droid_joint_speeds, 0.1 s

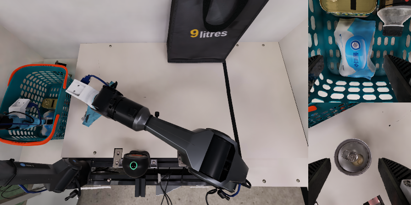R joints 60 116 -105 -1 53 1, 252 190 290, 24 46 -85, 88 -47 0, 78. L joints 55 110 -55 -17 35 72, 216 540 98, 19 0 -98, -4 -100 -1, 94. Camera 92 -33 827, 29 1 -96, 0 -100 -1

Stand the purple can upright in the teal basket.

[-0.03, -0.20, -0.03, 0.02, 0.23, -0.03, 0.18, -0.06, -0.32, -0.34, 0.15, 0.63, -0.26, 0.00]
